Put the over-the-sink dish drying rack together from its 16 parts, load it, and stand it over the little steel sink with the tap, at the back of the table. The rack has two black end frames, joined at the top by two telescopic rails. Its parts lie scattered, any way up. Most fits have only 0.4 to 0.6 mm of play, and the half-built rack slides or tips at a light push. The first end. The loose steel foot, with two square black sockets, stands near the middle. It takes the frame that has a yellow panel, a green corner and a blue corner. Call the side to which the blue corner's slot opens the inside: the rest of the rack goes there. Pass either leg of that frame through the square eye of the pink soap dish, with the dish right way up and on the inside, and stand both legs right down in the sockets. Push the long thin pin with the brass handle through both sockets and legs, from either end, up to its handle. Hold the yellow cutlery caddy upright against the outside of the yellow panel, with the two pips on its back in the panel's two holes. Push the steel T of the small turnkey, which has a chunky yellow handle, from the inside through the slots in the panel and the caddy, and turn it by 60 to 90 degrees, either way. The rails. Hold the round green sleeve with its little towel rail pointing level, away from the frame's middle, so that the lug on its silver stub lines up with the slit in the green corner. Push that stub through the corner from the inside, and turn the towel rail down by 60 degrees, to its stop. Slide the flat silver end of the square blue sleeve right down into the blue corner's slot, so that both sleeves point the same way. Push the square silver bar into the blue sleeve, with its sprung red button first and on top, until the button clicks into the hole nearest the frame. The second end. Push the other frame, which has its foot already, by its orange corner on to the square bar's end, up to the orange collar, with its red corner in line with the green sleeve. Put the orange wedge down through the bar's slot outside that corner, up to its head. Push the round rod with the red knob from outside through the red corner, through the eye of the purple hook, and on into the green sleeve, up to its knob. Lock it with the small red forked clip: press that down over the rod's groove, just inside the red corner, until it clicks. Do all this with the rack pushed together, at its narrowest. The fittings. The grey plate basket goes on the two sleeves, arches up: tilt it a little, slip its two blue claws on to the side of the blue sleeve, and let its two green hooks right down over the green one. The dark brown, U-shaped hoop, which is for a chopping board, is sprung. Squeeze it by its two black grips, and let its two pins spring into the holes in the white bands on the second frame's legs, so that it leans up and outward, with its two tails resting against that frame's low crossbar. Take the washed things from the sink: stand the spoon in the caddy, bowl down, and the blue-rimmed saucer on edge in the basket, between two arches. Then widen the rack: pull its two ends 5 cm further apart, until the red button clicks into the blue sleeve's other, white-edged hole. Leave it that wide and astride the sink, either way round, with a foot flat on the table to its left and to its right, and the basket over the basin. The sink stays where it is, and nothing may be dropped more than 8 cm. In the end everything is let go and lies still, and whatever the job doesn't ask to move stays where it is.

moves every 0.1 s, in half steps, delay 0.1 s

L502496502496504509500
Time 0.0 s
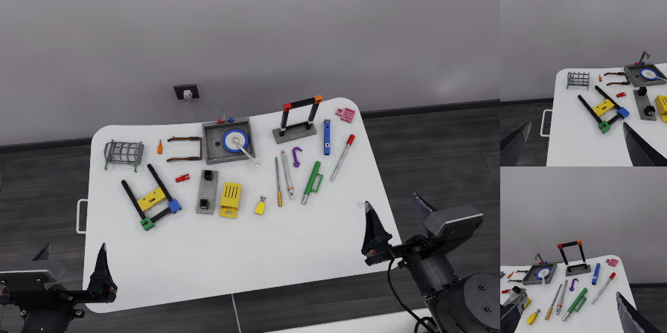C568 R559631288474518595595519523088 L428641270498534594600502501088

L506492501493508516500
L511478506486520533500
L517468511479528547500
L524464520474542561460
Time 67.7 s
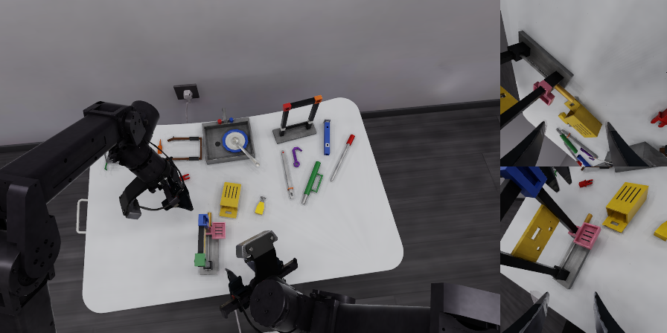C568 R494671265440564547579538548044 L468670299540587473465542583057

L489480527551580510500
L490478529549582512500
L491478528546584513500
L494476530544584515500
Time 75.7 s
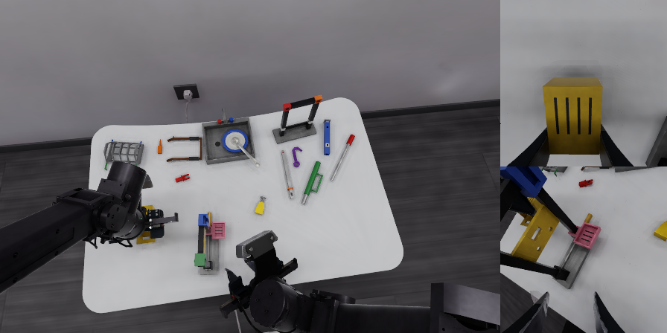C568 R494671265440564547579538548044 L444679285497599511599501512040

L505506503
L504502501
L504502501
L504500501
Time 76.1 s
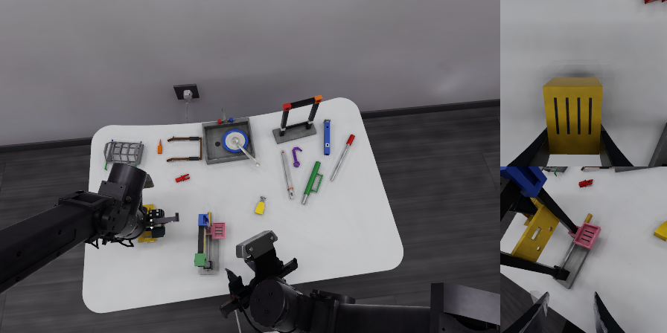C568 R494671265440564547579538548044 L445680285497599512599501511040

hold
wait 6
R512500508497506496500 L500514500
R523500514493510493500 L500528500
R549504531484524483493 L502530502
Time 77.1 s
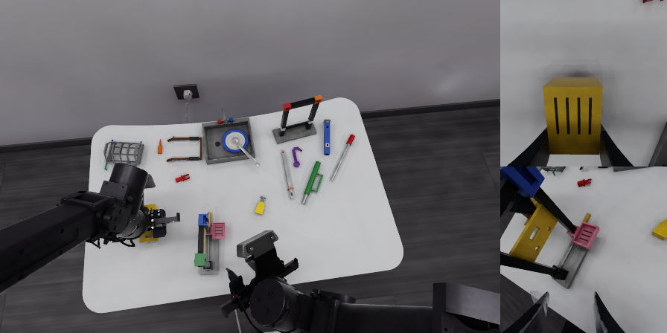C568 R495671266442566548580538546044 L445682285498599512599501511040

R566508542476534474493 L502524502
R574522554470546463500 L500516502
R578536562466554456500 L500514500
R563546569466556452500 L500508500
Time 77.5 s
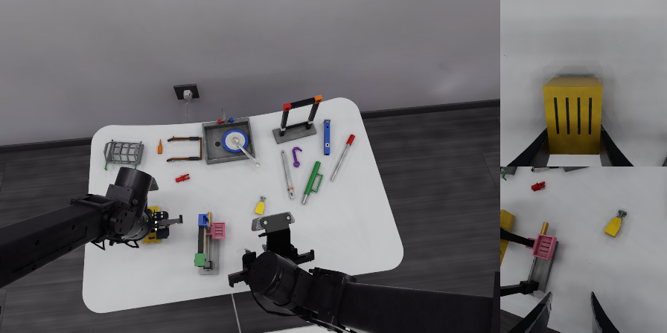C568 R506673276468582548595527517037 L445686285498599512599501511040

R551552569467556450500
R526536558474548460500
R512518547480542471500
R494500532487532484500 L498502500500498498514
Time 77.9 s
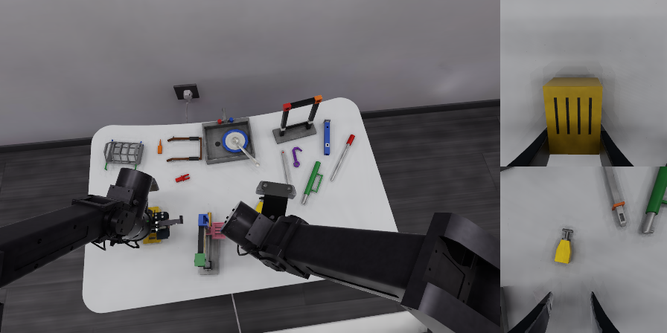C568 R509680289502593537599504484037 L445686285498599512599501511040

R489490525492524489500 L498502500500498498509
R488486513497516495500 L500500498500500498507
R491488508499512496500
R500494502499508496500 L500486498
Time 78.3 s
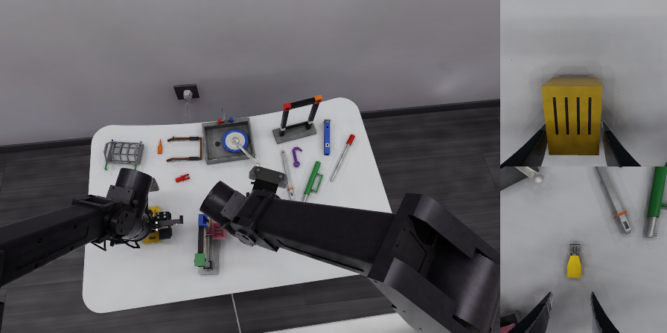C568 R505678293508594534596502473037 L446687285499599512599500511048

R504496499 L500474498
R508498498 L501452494
R506498499 L500436492
R506498499 L500434492505500503500
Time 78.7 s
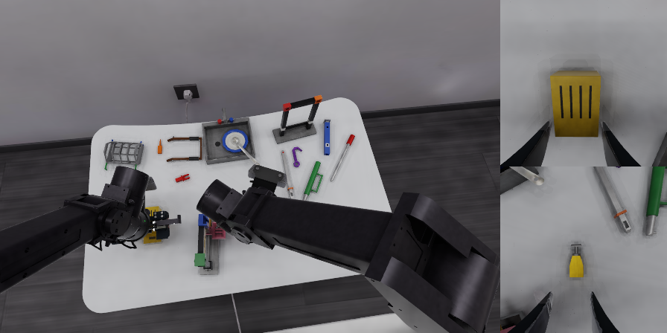C568 R505678293508594533596502471037 L445679285499599512599500511048

R506498499 L502440489509500504500
R504500501 L502470491526500507510
L501496494541500510510
L500510498555500509506
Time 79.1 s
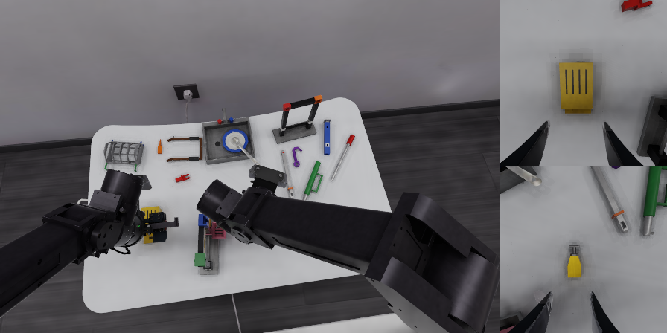C568 R505678293510594533596500471037 L446673281496597525600501510057

L500506508567498507500
L498504519558496502500
L498504529545496499500
L496504531528496498500
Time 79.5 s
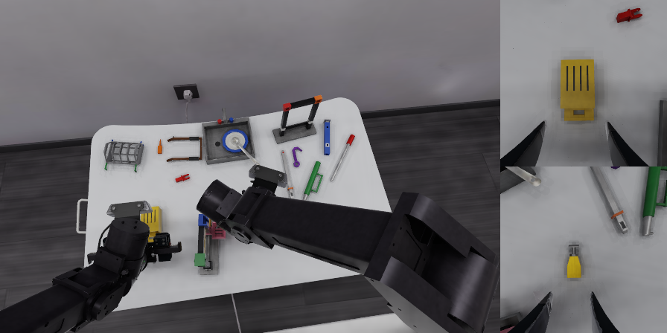C568 R505678293510594533596500471037 L446677281494584554599501510057

L495508524516498501500
L497502517508498500500
L496498511
L497496507
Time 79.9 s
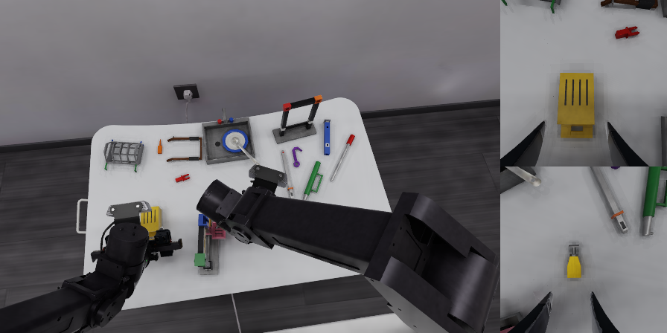C568 R505678293510594533596500471037 L446678283494581558599499511057

L497496507
L497496505
L497496505
L499498504
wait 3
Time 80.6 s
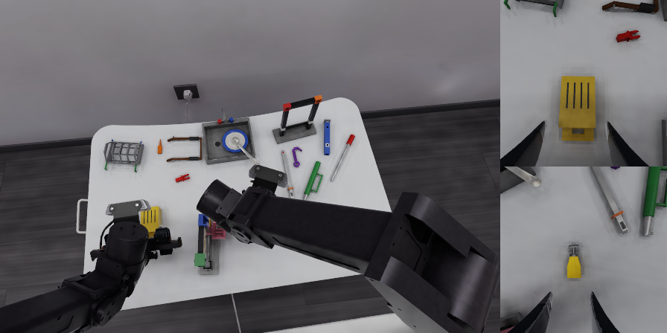C568 R505678293510594533596500471037 L446678284493580559599499512057

hold
R501512504 L499506506
R502522508 L498514511
R502530512 L499520516
R502528510 L502522518502502500500
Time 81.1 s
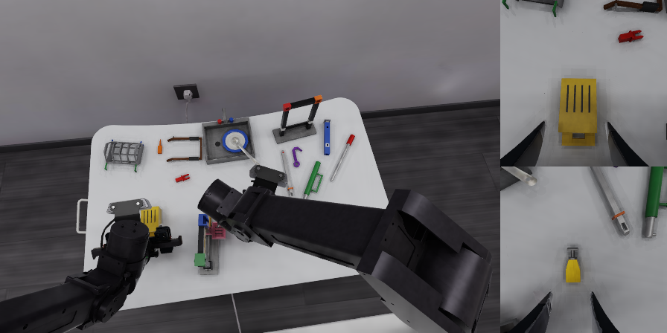C568 R506681294510594533596500470037 L445680286492580559599500512057

R499520506 L503514514
R499516504 L504510511
R499516504 L504510509
R499514504 L503508505
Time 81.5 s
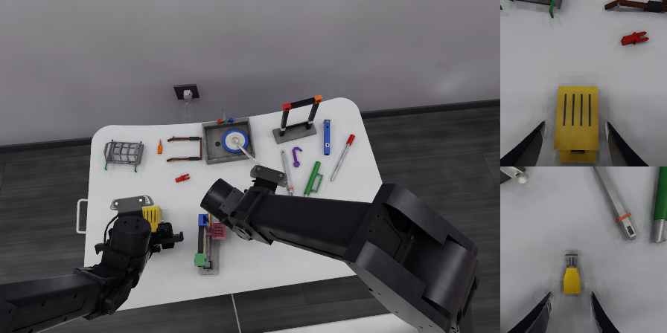C568 R506684296510594533596500470037 L445683288492580560599501512057

R500514502 L501508506
R500514502 L502510508
R500512502 L503510505
R500506500 L503510505
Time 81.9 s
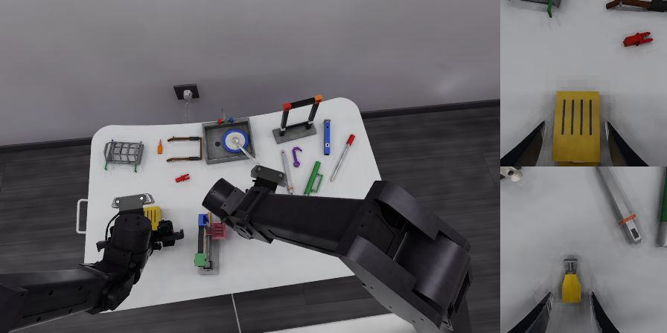C568 R506687296510594534596500470037 L445684289492580560599501512057

L504510507
L503508504
L504504501
R498502498498498500463
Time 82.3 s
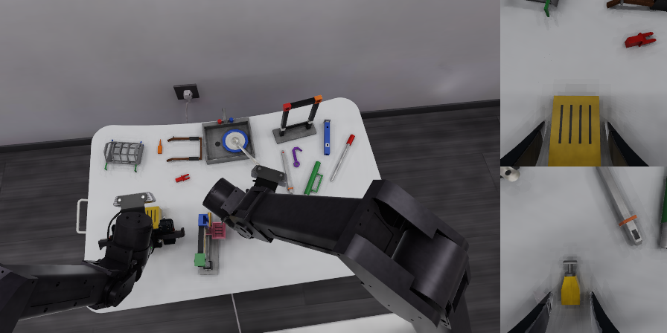C568 R507687296510594534596500471037 L445686290493580560599501512057

R498502498498498500463
R498502498498498502477
R498502498498500502484
R498500498498500502484
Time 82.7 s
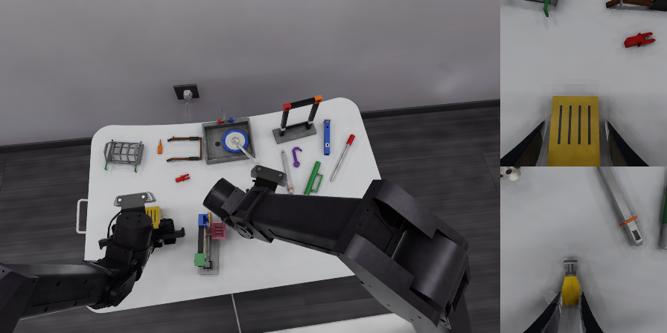C568 R506687296510594534596500471017 L445686290493580560599500511057

R498500498498500502484
L500500498498500500460
L500500498498500500460
L500500498498500500460
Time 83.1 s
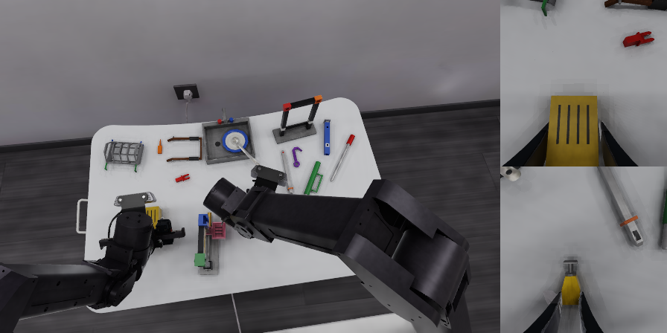C568 R506687296510594534596500471017 L445686290493580560599500511040

L500500498500500500461
L500500498500500500461
L500500500500500500461
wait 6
R500492498 L500492500
R500484498 L500484500
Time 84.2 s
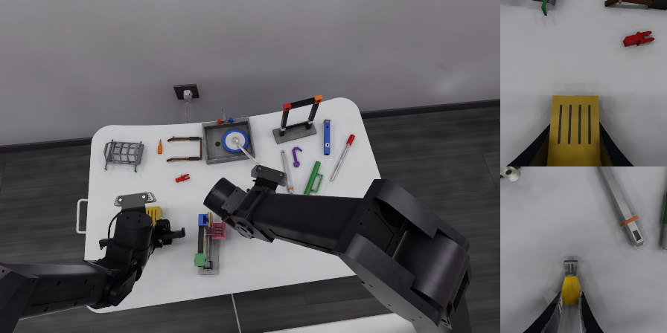C568 R506687296509594533596501471017 L445686290493580559599500511040

R502470500 L500470500
R507458505503500495490 L500462502
R506460507505500495490 L500468502
R504470507505500495490 L498478502
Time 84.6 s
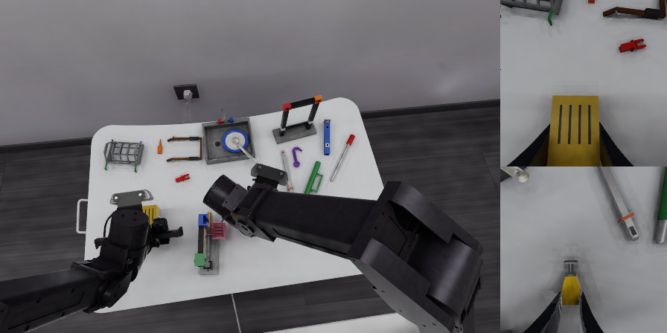C568 R506682295508595531596502472017 L445680290493580559599500511040

R509476513501492496490 L504488501496496493490
R512474520500484498490 L511492502495492485490
R516462529496464499490 L522490498487484468490
R521456532492446500490 L529488492481478455490
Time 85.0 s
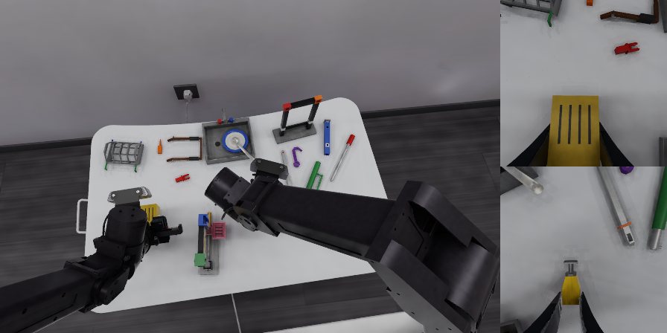C568 R507678297504596528598502481017 L447678289498583555599492515040

R516452519494426499490 L539484482470468443490
R511454502496414499490 L543482473462462436490
R498462478501406496490 L544478466456456435490
R493468465503404495490 L541478463452454436490
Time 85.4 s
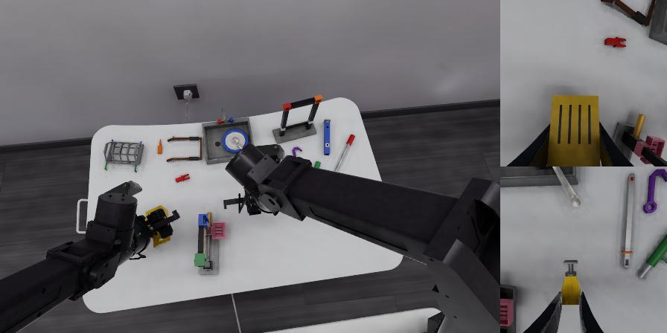C568 R508670298489597521596505529017 L454674286520590539584464541040

R486476454507404496490 L537478462449454439490
R481478449508404498490 L535480462445454442490
R477482448511406502490 L532486467444452444490
R475484448511406504490 L529492470442452447490
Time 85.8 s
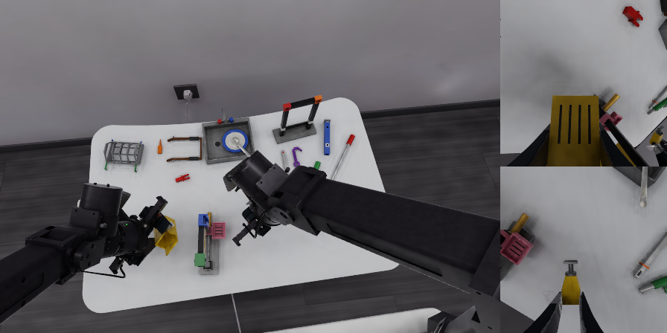C568 R505667287478597513563504578017 L459671280543588520552458574040

R473488448511410506490 L525504470440454447490
R469488449511414506490 L524512477441454449490
R459490457510428508490 L525512483446458454490
R450490465510438508490 L526506489451464459490
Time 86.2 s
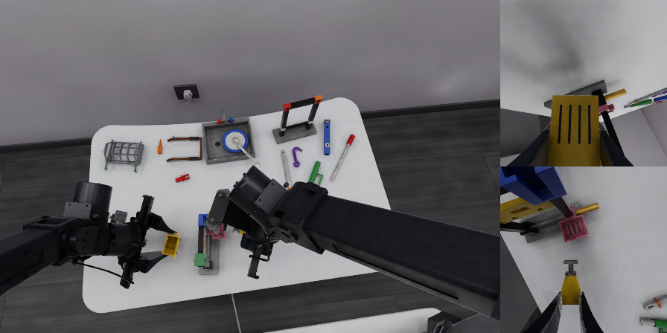C568 R499665277469595502515503599017 L462674275564577505517480597040

R449492482507462505490 L532500496463472467490
R453496491504480501490 L536498497470476471490
R467500499504494499490 L541494500480484480490
R476500501 L544494497487492486490
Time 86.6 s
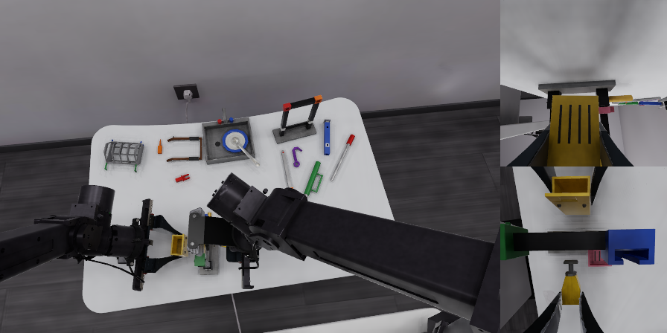C568 R491664274466594498497501600017 L468675274575566502499498600040

R489500504 L537494501494496491490
R495498507 L529496500496498493490
R501500506 L518496500497498495490
R501500506 L510498498
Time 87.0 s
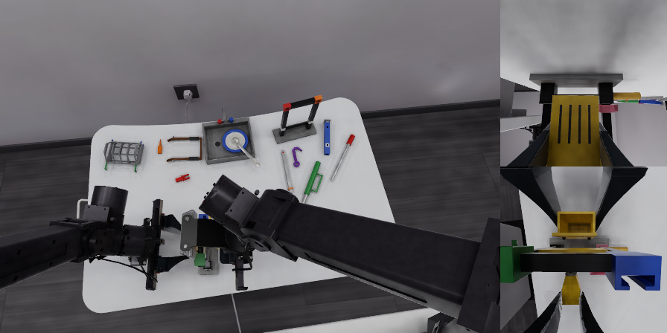C568 R489664274465594498496500600017 L473674275576565502498499600040

R501500506 L505498497
R501500506 L504498497
R501500504 L504498497
L504498497
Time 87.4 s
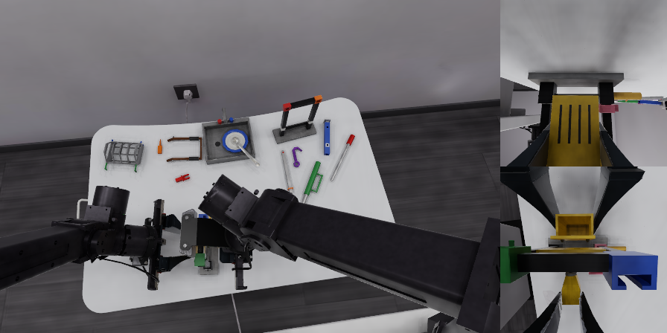C568 R489664274466594499497500600017 L473674275576565502497500600040

L504498497
hold
hold
hold
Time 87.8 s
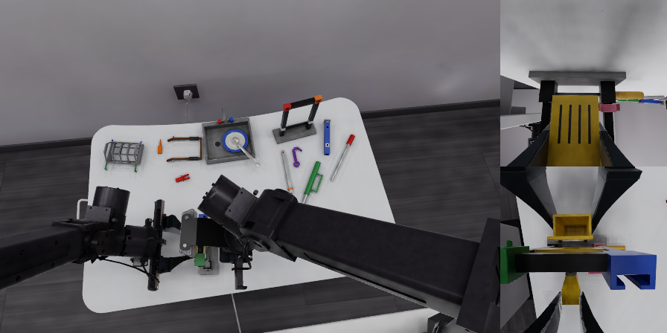C568 R489664275467594500497499600017 L473674274577564502498500600040

hold
L504500499
L508498500500500502490
L510498500
L509500502
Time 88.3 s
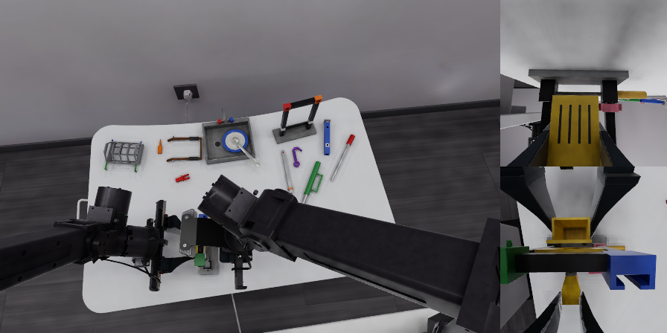C568 R489664275467594500497499600018 L475674274577563501498501600040

L501500504
L496500503
L498500502
L502500502
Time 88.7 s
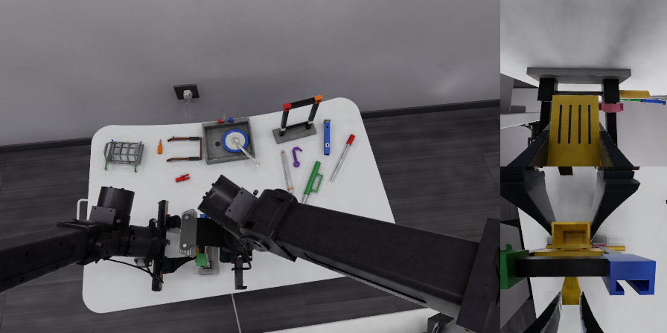C568 R489664275467594500497499600018 L475674274577563501498501600040

hold
hold
hold
hold
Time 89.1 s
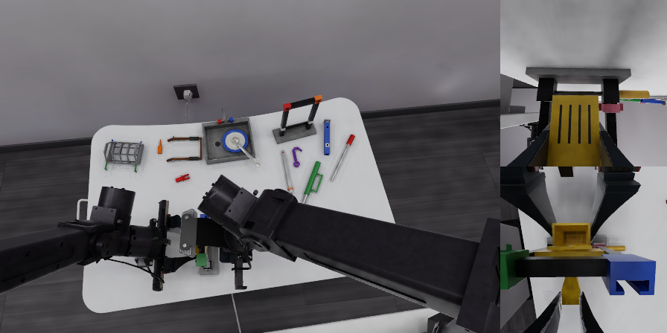C568 R489664275467594500497499600018 L475674274577564501497501600040

hold
hold
hold
hold
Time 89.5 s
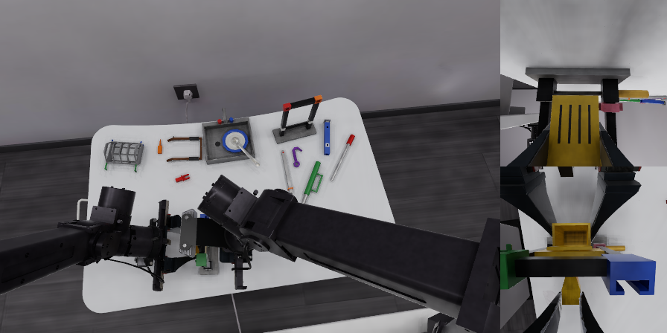C568 R489664275467594500497499600018 L475674274577564502498500600040

R496500501
R492500500499500504490
R492500500
R490500500
R489500498
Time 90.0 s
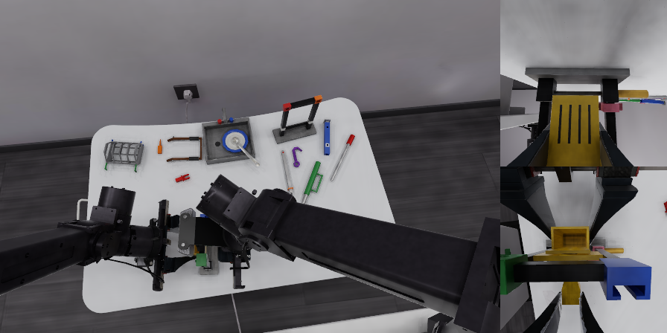C568 R488664275466594500498499600018 L475674274577564502498500600040

R487500497
R485498497
R483498497
R481498498
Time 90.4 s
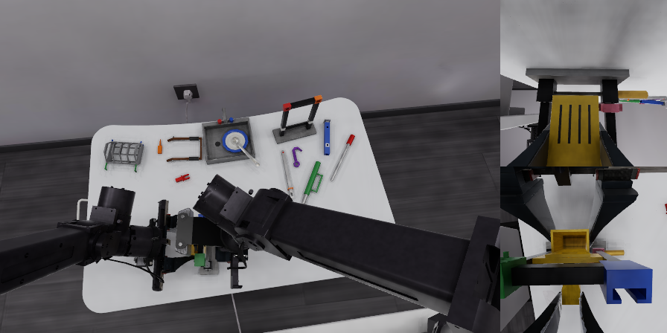C568 R487664275467594500498500600018 L475674274576565502497501600040

R479498498
R479498498
R481498498501498506490
R481498498502498508490
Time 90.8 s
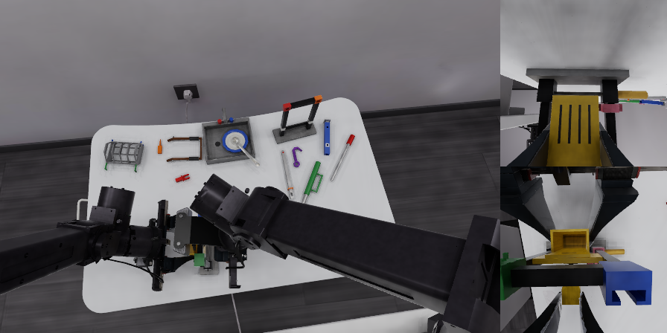C568 R487664275468595500498500600018 L475674274576565502497501600040

R481500498502498508490
R479498498500498508490
R479498498500498508490
R481498498500498508490
R481498498500498508490
R481498498500498508490
R479500498500498508490
R481498498500498508490
R479498498500498508490
R479498498500498508490
R485498497500498508490
R491498498500498508490
R496500499500498508490
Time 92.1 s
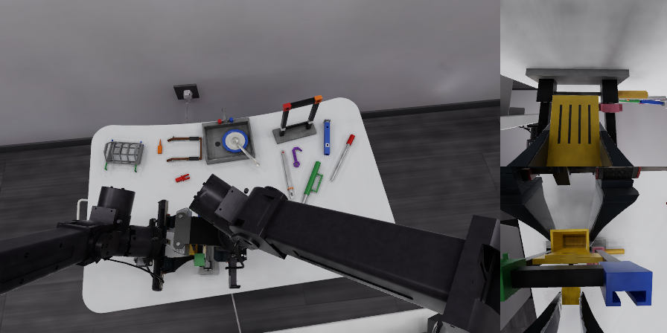C568 R487664275468595500498500600018 L475674274576565502497500600040

R502500498500498508490
R500498498499498506490
R504498497
R508498498
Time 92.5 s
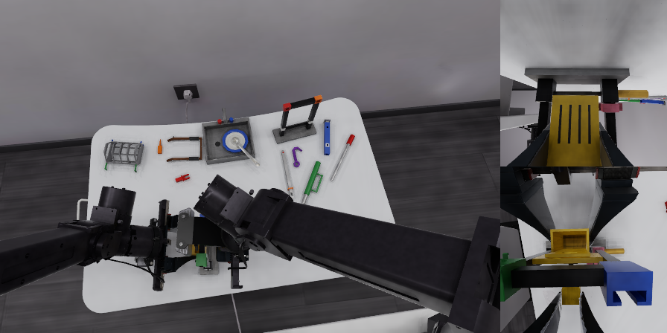C568 R488664275466594500498499600018 L475674274576564502498500600040

R506498499
R500494500
R498494498
R498494498
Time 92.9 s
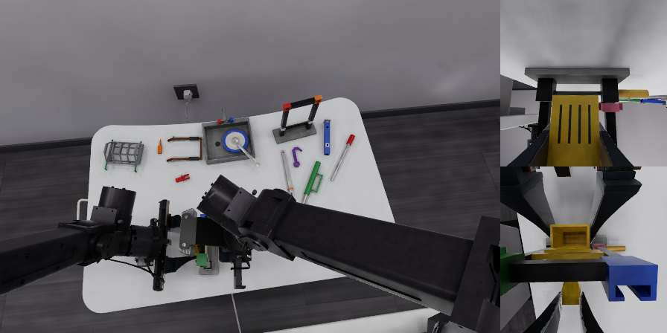C568 R489665275467594500498500600018 L476674274577564502498500600040

R498494498
R498494498
hold
hold
hold
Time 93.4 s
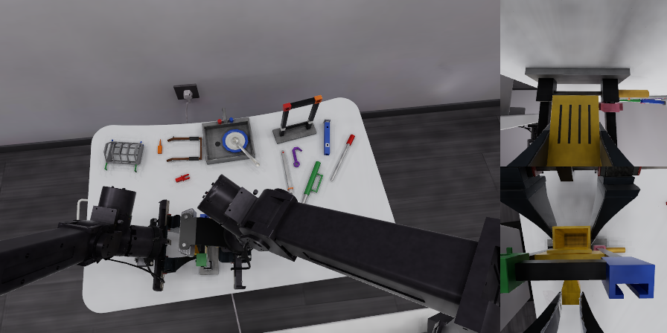C568 R489664275465594499497500600018 L476674274577564502498500600040

hold
R498500500
R496502501
R494502501
R492500500
R490502500
R487504498
R485504497
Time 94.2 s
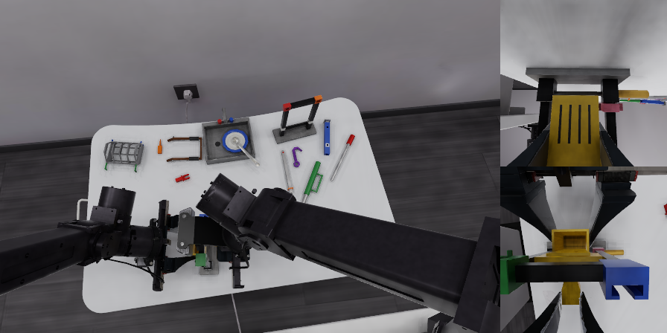C568 R487664275465594499497500600018 L475674274577564502497501600040

R485502497
R487500498
R490502500
R492502500
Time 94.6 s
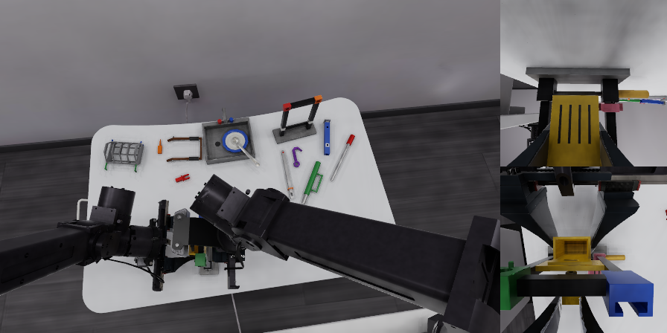C568 R485664275465594499497500600018 L475674274577564502497501600040

R496502501
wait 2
R504502501
R508502500
R508502500
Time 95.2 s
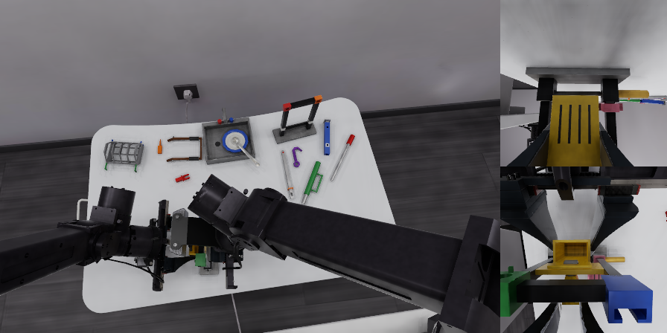C568 R485664274465594499497500600018 L475674274577564502497501600040

R508502500
R506502501
R506502501
R506502501
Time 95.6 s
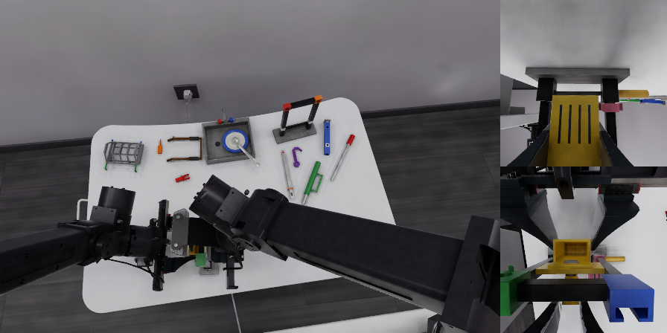C568 R485664275465593499497500600018 L475674274577564502498501600040

R506502501
R506502501
R504500501
hold
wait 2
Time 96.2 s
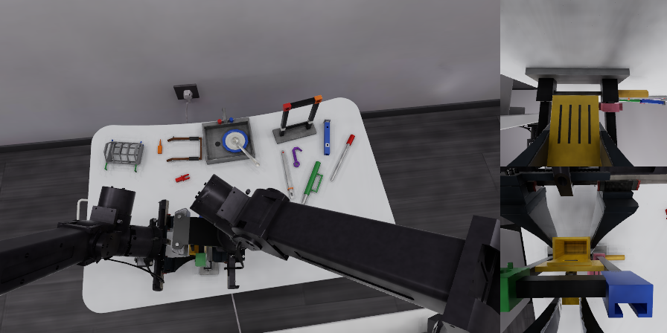C568 R486664275465594499497500600018 L475674274577564502497501600040

hold
R500500500
R498500500499500496490
hold
R492500500499498496490
R490500500
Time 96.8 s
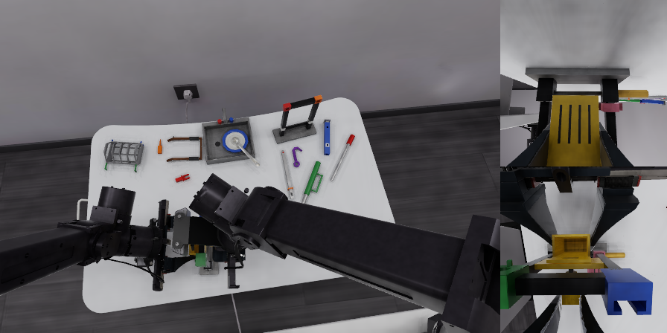C568 R486664275467594499497501600018 L475674274577564502497500600040

R492500500499500496490
R492500500
R490500500
R490502500
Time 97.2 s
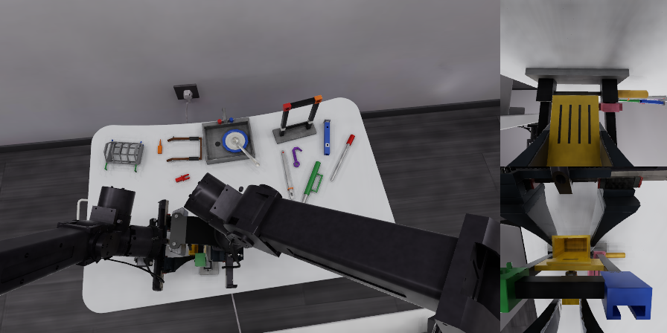C568 R486664275470595498497501600018 L475674274576564502497500600040

R490502500
R492500500
R494500499
R494500499
R494500499
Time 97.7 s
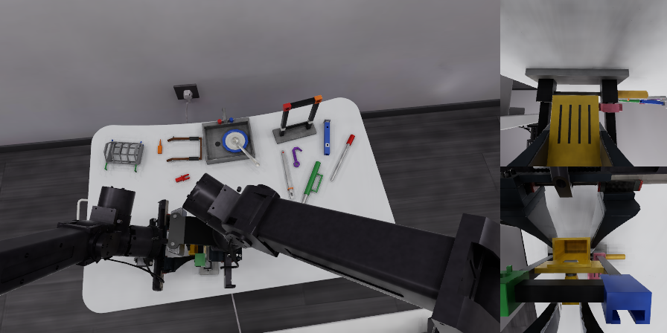C568 R485664275469595498497501600018 L475674274576564502497500600040

hold
hold
hold
R498500498506500499490
R498500498514500499490
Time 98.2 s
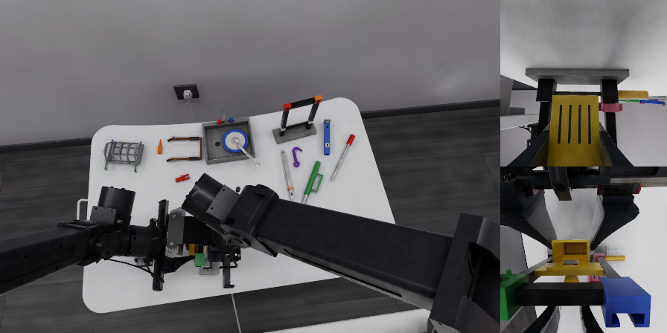C568 R485664275469595499497500600018 L475674274576565502497501600040

R500500500529500500490
R500500500539500502490
R498500502543500501490
R498500502543500501490
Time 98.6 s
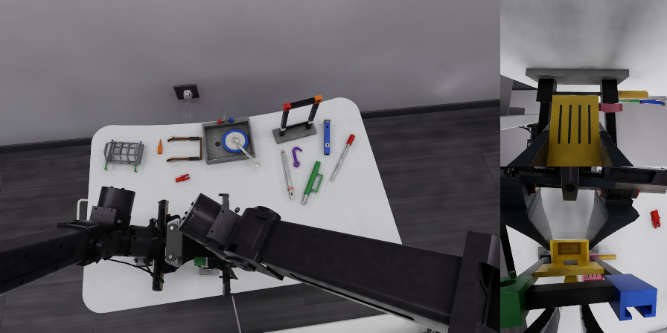C568 R484664275470593520497478598018 L475674274576565502497501600040

R498500502544500503490
R498500502544500503490
R498500502542500504490
R498500502539500502490
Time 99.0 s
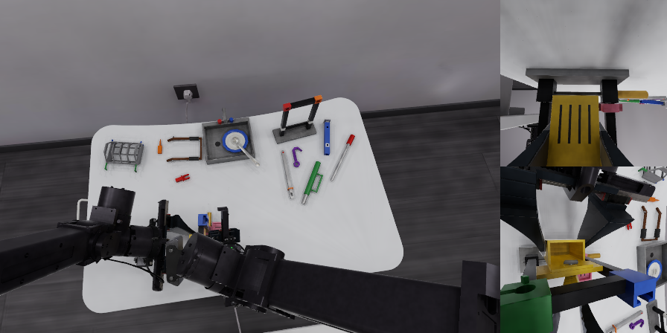C568 R484664275469584545497452588018 L475674274576565502497501600040

R500500502529500502490
R498500502523500501490
R498500502513500502490
hold
